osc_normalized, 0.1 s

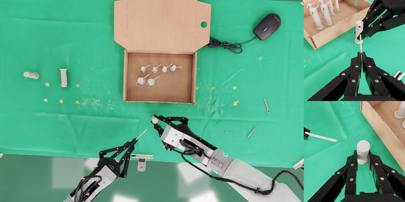R 355 -4 27, 34 65 -68, 89 -46 0, 19. L 284 69 60, 64 -63 -45, -70 -71 0, 3. Camera 455 -1 871, -4 1 -100, 1 -100 -1

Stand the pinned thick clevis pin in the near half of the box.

[0.000, 0.000, 0.000, 0.000, 0.000, 0.000, 1.00, 0.025, -0.025, -0.003, -0.002, 0.003, -0.001, 1.00]
